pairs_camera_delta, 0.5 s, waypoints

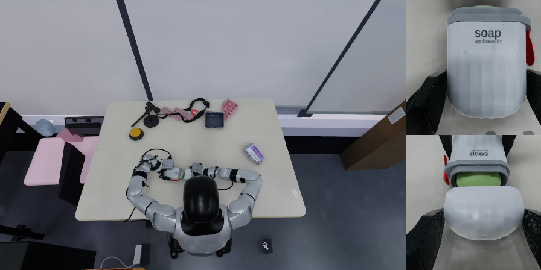R -73 211 1162, -86 15 49, 14 -84 52, 68. L -170 205 1175, 59 49 64, -12 83 -54, 67. Camera 1133, 0 -52 -85

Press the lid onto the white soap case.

R: position x=-10 y=+1 z=+1 rotation rx=-1.4 ry=+0.5 rz=-0.6 grip=-40 | L: position x=+0 y=+0 z=+0 rotation rx=+0.0 ry=+0.0 rz=+0.0 grip=-41
